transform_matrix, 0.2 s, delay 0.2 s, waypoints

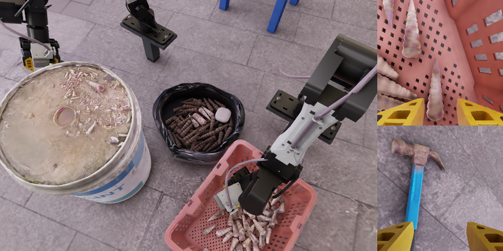R 357 -453 187, 50 9 -86, 80 -43 42, 47. L 308 263 64, 30 -29 -91, -37 -91 17, 28. Camera 512 262 845, -36 -28 -89, -59 81 -1
right matrix: 0.334 0.798 0.501 0.357 0.896 -0.434 0.094 -0.453 0.292 0.418 -0.860 0.187; gripper: 0.047
left matrix: 0.882 -0.368 0.295 0.308 -0.284 -0.914 -0.289 0.263 0.376 0.171 -0.911 0.064; gripper: 0.028

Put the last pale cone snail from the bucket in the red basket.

right matrix: 0.335 0.795 0.505 0.356 0.897 -0.433 0.087 -0.452 0.288 0.425 -0.858 0.186; gripper: 0.048
left matrix: 0.870 -0.372 0.323 0.307 -0.283 -0.914 -0.290 0.256 0.403 0.161 -0.901 0.122
